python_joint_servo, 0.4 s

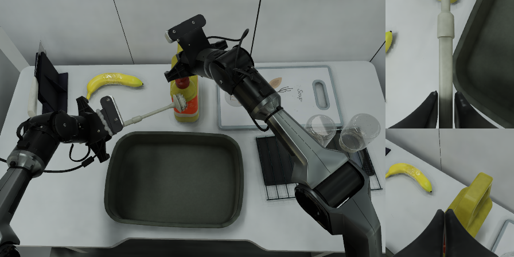R joints 40 125 -127 -2 46 1, 484 70 279, 62 48 -62, 61 -80 0, 0. L joints -2 84 -57 -17 41 77, 350 251 170, 44 -19 -88, -85 -40 -34, 15. Camera -5 0 869, 46 6 -89, 3 -100 -5
right.servo_j([0.690, 2.188, -2.215, -0.029, 0.794, 0.022])
right.gripper.move(0.000)
left.servo_j([-0.029, 1.469, -0.996, -0.291, 0.719, 1.341])
left.gripper.move(0.015)

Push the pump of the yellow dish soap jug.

right.servo_j([0.694, 2.191, -2.149, -0.030, 0.771, 0.018])
left.servo_j([-0.026, 1.472, -1.004, -0.297, 0.711, 1.342])
left.gripper.move(0.000)
